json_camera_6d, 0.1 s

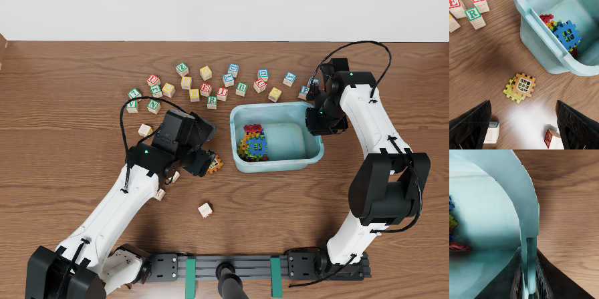R 265 -50 865, -3 36 93, 100 -6 5, 13. L -62 7 794, 36 -5 93, 81 51 -29, 69. Camera 893, 2 -35 -94
{"right": {"position": [0.265, -0.050, 0.865], "rotation": [-0.071, -0.931, 0.357, 0.997, -0.056, 0.051], "gripper": 0.013}, "left": {"position": [-0.062, 0.007, 0.794], "rotation": [0.459, -0.859, -0.226, 0.811, 0.510, -0.287], "gripper": 0.069}}

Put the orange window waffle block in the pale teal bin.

{"right": {"position": [0.265, -0.050, 0.865], "rotation": [-0.070, -0.931, 0.358, 0.997, -0.055, 0.051], "gripper": 0.006}, "left": {"position": [-0.086, 0.041, 0.835], "rotation": [0.680, -0.621, -0.390, 0.549, 0.784, -0.291], "gripper": 0.070}}
